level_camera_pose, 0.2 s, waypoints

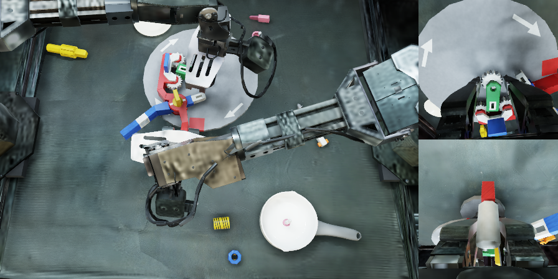R -51 652 231, 4 88 47, -99 0 10, 12. L -11 646 357, 1 100 0, -27 0 -96, 34. Camera 776, 0 95 33, 100 0 0
R487663308504588547401500510012 L497661339501600500473500404034

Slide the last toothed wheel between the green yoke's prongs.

R487663308504588547401500510000 L497661339501600500473500404000
